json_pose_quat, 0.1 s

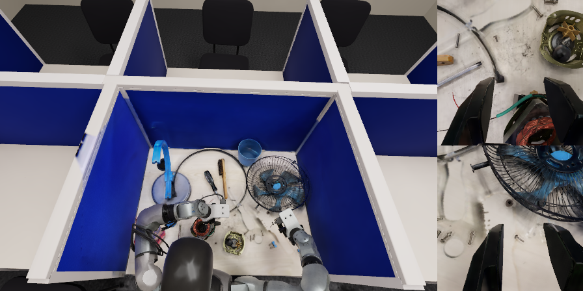R 248 -310 142, 60 21 -77, 47 -88 13, 33. L 243 -52 125, 1 -51 -86, -100 -5 1, 44. Camera 56 -48 1059, 49 2 -87, 7 -100 1
{"right": {"position": [0.248, -0.310, 0.142], "rotation": [0.023, -0.908, -0.248, -0.337], "gripper": 0.033}, "left": {"position": [0.243, -0.052, 0.125], "rotation": [0.187, 0.698, -0.665, 0.187], "gripper": 0.044}}

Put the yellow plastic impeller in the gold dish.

{"right": {"gripper": 0.034}, "left": {"position": [0.252, -0.047, 0.135], "rotation": [0.188, 0.700, -0.661, 0.195]}}
